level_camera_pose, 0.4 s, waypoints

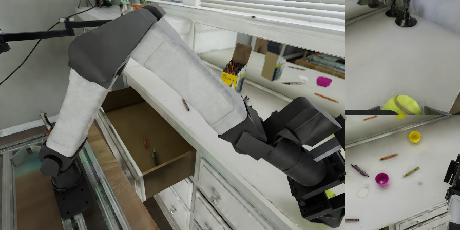R 302 369 223, 83 52 -21, -25 0 -97, 72. Camera 400, 0 56 83, 100 0 0
R576592306583552479475500403072

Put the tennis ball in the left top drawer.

R575593306583552479475500403071
